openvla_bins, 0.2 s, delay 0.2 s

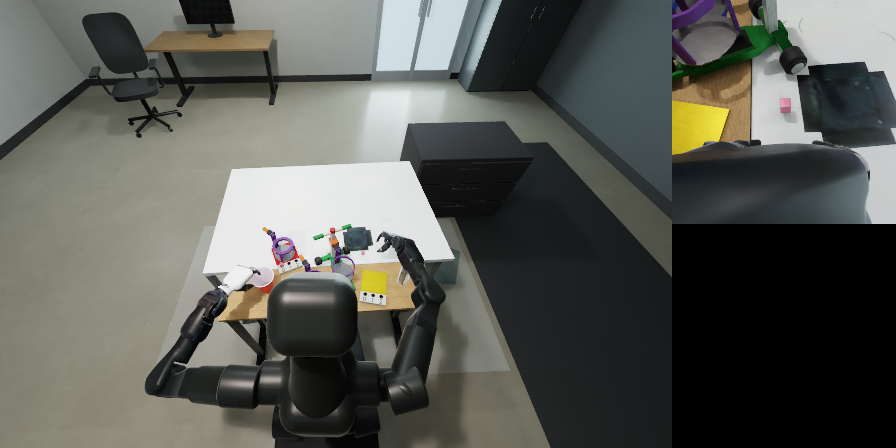R 203 107 1275, -67 47 58, 1 -77 63, 47, tips -55 86 167, -60 150 180, -50 91 113, -69 94 108, -86 95 101. L -336 236 1101, 18 42 89, 45 -84 30, 45, tips -5 113 152, -4 179 160, 16 107 102, 27 112 103, 43 113 105. Camera 1141, 0 -63 -78

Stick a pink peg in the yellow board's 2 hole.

118 128 132 130 129 127 134 128 128 128 128 128 128 128 128 128 128 128 128 128 128 128 128 128 128 128 128 128 146 128 128 128 128 128 128 128 128 128 128 128 128 128 128 128
